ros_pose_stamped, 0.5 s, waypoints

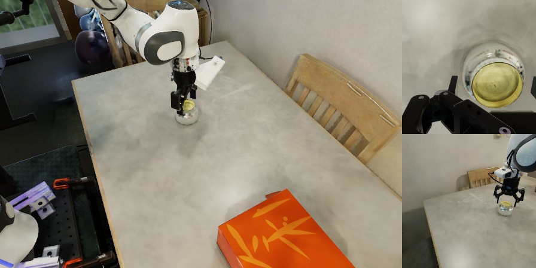R 572 219 55, 0 0 -100, -81 -59 0, 87. Camera 310 -411 673, 30 59 -75, 89 -45 0
pose: {position: {x: 0.5721, y: 0.2190, z: 0.0548}, orientation: {x: -0.891, y: 0.454, z: -0.002, w: 0.000}}
gripper: {position: 0.0873}

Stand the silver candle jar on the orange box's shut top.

pose: {position: {x: 0.5703, y: 0.2187, z: 0.0544}, orientation: {x: -0.891, y: 0.454, z: -0.001, w: -0.002}}
gripper: {position: 0.0244}
